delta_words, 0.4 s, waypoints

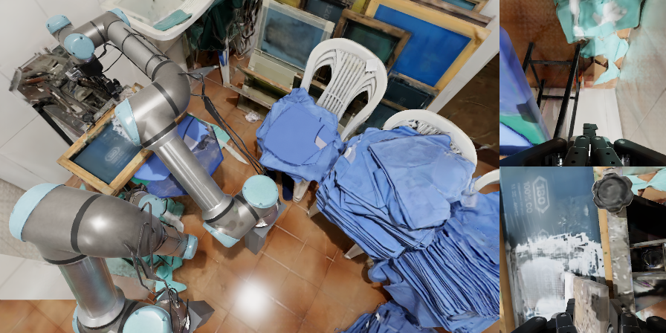R -578 946 781, 20 97 -15, -76 25 60, 41. L -492 1080 379, -60 70 39, -53 1 -85, 0. Camera 1081, 0 91 42, 100 0 0

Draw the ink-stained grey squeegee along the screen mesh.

R down 2 open 8 L right 0 tipaway 0
